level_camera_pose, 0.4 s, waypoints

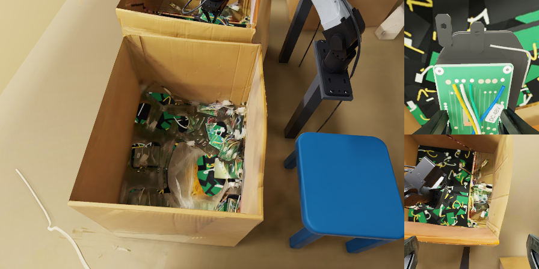R 140 285 997, -46 89 2, 8 2 100, 98. L 46 681 841, -2 100 1, 50 0 87, 44. Camera 1014, 0 89 45, 100 0 0
R535571499454589502508502600098 L512670460498600501550500587044

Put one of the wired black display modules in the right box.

R535571499454589502507502600098 L514689462501600499549501587037
